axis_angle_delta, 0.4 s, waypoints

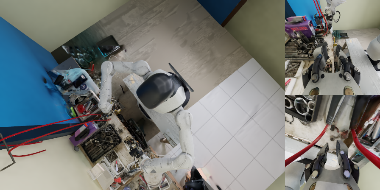R 484 -176 50, 28 13 -95, 42 -91 0, 24. L 432 151 188, 1 -98 -17, -100 -1 0, 24. Camera 242 68 1453, -10 -13 -99, -79 61 0

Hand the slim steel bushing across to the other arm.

right position: 0.7 0.4 -2.7; gripper: 2.2
left position: 0.0 0.0 0.0; rotation: 0.64 -0.49 0.59 0.1; gripper: 2.3
